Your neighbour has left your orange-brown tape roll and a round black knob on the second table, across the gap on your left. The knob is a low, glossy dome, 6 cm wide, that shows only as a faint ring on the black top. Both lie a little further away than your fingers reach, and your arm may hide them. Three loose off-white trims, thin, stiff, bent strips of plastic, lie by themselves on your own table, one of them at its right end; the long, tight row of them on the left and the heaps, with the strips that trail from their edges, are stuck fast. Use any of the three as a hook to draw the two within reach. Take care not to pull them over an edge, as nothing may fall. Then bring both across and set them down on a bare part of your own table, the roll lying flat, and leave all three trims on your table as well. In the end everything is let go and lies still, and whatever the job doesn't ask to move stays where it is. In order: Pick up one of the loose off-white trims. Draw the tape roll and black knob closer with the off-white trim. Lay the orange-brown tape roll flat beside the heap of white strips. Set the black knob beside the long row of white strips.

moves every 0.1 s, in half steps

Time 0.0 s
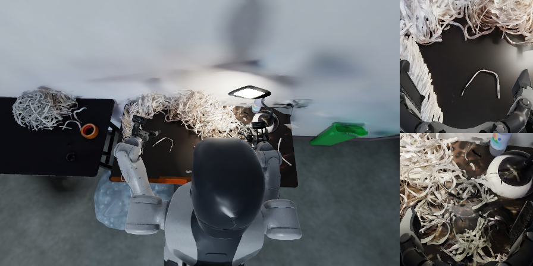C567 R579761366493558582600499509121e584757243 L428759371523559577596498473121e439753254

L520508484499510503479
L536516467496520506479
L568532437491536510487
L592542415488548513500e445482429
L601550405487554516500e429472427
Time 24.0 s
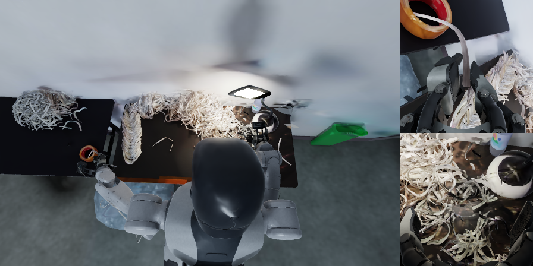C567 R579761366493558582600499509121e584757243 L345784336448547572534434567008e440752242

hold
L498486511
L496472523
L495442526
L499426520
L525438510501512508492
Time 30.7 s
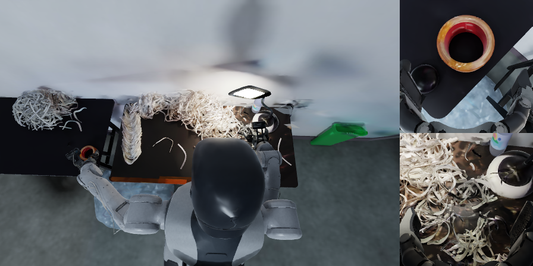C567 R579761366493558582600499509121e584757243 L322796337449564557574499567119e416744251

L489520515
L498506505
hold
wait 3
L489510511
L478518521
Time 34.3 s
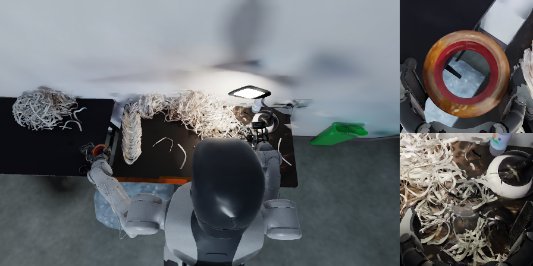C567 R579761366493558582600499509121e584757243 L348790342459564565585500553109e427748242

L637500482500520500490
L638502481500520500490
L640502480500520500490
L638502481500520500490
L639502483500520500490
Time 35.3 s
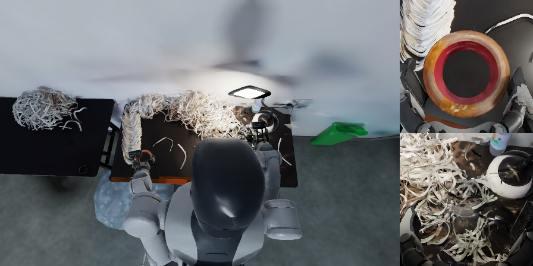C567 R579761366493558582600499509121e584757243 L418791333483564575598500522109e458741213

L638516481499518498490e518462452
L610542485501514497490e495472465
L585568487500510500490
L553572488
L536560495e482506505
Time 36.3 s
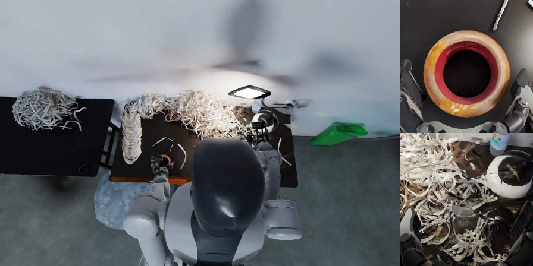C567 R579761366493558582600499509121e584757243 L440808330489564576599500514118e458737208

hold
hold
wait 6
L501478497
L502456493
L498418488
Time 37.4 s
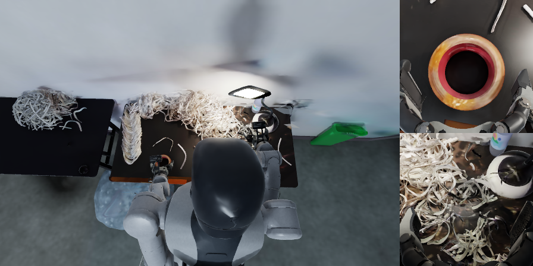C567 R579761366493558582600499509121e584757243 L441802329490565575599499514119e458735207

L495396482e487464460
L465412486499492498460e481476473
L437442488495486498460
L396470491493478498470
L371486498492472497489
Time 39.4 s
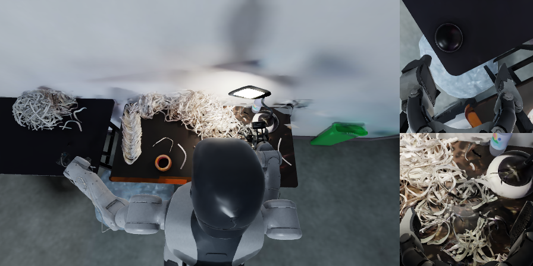C567 R579761366493558582600499509121e584757243 L319792321458588524550499587078e406737253

L410554490497492499500
L444554487
L462534491
L480514499
L494502500
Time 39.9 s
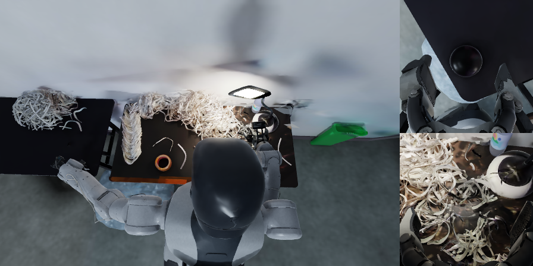C567 R579761366493558582600499509121e584757243 L308802319459588522547500588078e400731263

L496496501
L496496501
L496496501
L496496501
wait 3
L499520498
L499540498
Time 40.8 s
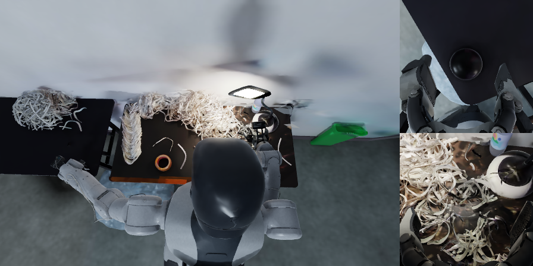C567 R579761366493558582600499509121e584757243 L307804319458588523548500588078e399730264

L503548497
L501542497499498498500
L499532498
L502526499
L500514500500500500460
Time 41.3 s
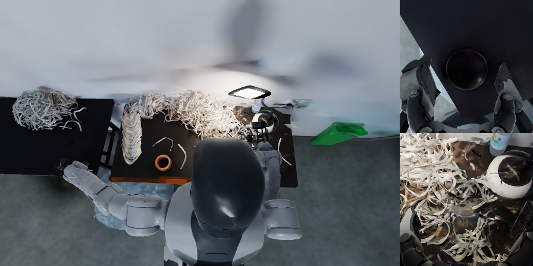C567 R579761366493558582600499509121e584757243 L307813319458588522547500588072e399728269

L502504499500500500460
L500500500500500500460
L502502499500500500460
L502502499499500498460
L500500500500500500460
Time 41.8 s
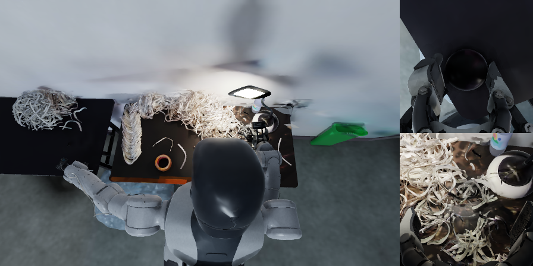C567 R579761366493558582600499509121e584757243 L308813319459588522547500588054e399728268

L502476499
L504452499
L504444499
L504448499
L502474499
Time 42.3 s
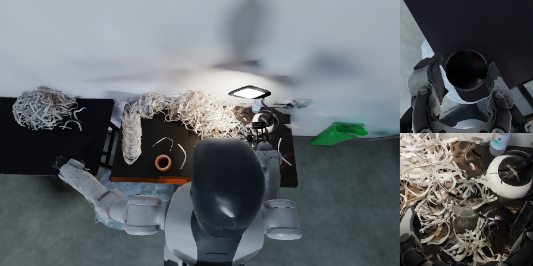C567 R579761366493558582600499509121e584757243 L308802319458588523547500588054e400732262

L500494500
hold
hold
L523492500499502498490
L548482501
L586470506500508500490
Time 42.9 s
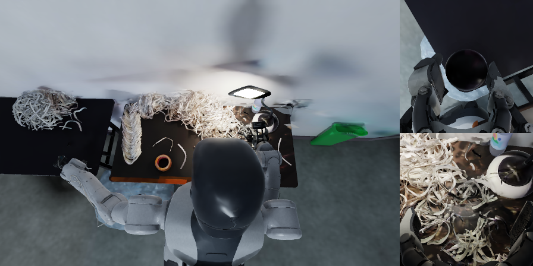C567 R579761366493558582600499509121e584757243 L316799320459588523548499588054e404735257

L616462507500512500490
L631474505501516502490
L633484507501516502490
L640496506500516500490
L639498511500518500490
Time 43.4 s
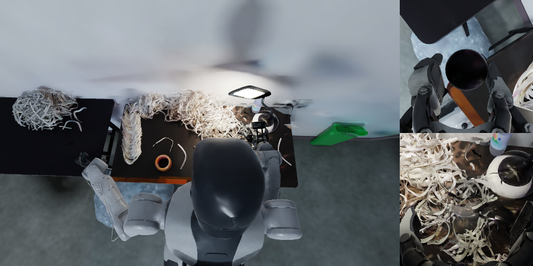C567 R579761366493558582600499509121e584757243 L349793322462588528559499581054e420744240

L640502508499516498490
L642502507500516500490
L643502509500518500490
L645502509499518498490e537496456
L640510508499516498490e534494461
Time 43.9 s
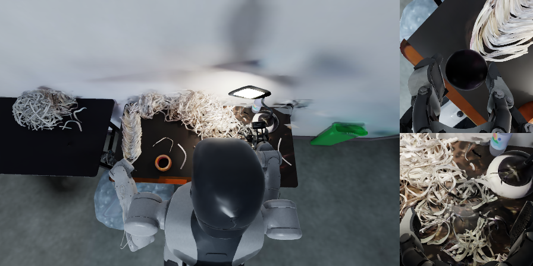C567 R579761366493558582600499509121e584757243 L385794324466588533569499572054e433746229

L640520506499516498490
L612548506499512498490
L581572505499508498490
L551574500
L533564498
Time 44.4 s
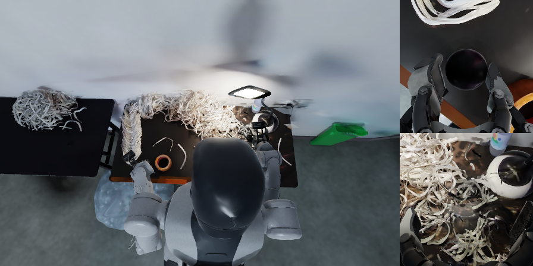C567 R579761366493558582600499509121e584757243 L407807325469588535574499567054e442747225

L513544499
L506532500
L503516501
L503506501
hold
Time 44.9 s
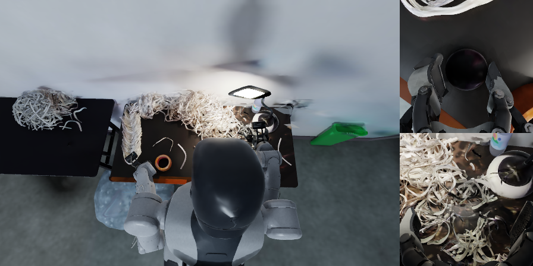C567 R579761366493558582600499509121e584757243 L408812325469589535574499567054e444747226

hold
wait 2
L501500502500500500527
L501500502500500500527
L501500502500500500522
L500500500500500500506
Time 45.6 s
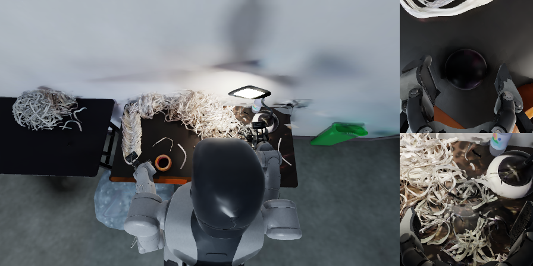C567 R579761366493558582600499509121e584757243 L408812325470589535574499567079e444747226

hold
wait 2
L500474500
L500446500
L504402509506510504500
L508374514509520507500
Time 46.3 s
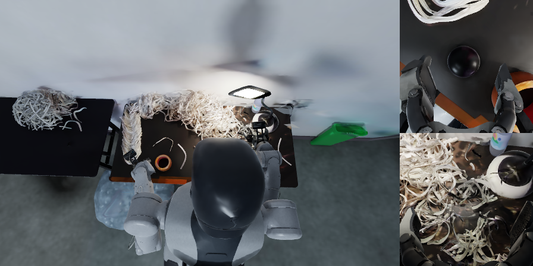C567 R579761366493558582600499509121e584757243 L409798326471588538578499563079e441746224

L514366520515530511500
L516370526518534512500
L515406516512526508500
L507436512507518508500
L503472503503508503500
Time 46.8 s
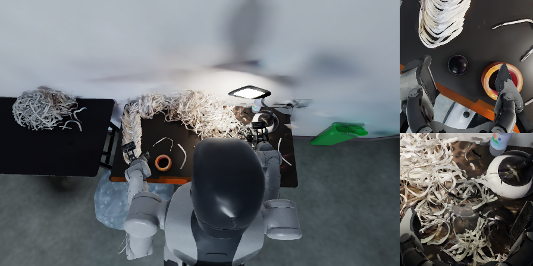C567 R579761366493558582600499509121e584757243 L413774331475581553590499544079e433743221

L500490500
hold
hold
hold
hold
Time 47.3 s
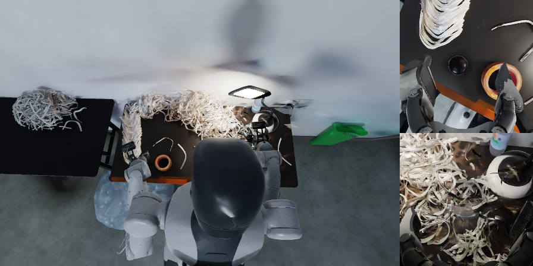C567 R579761366493558582600499509121e584757243 L413773331475581553590499544079e433743221

hold
hold
hold
hold
hold
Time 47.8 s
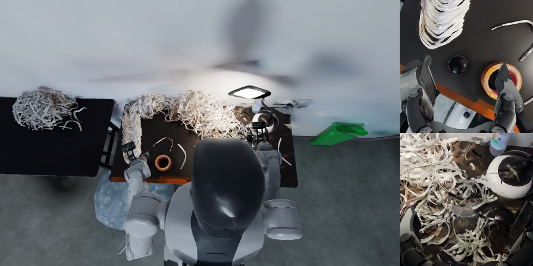C567 R579761366493558582600499509121e584757243 L413773331475581553590499544079e433743221

hold
hold
hold
hold
hold
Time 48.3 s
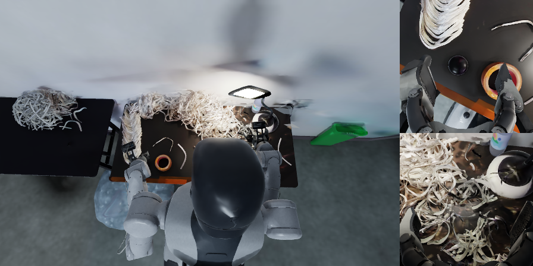C567 R579761366493558582600499509121e584757243 L413773331475581553590499544079e433743221

done
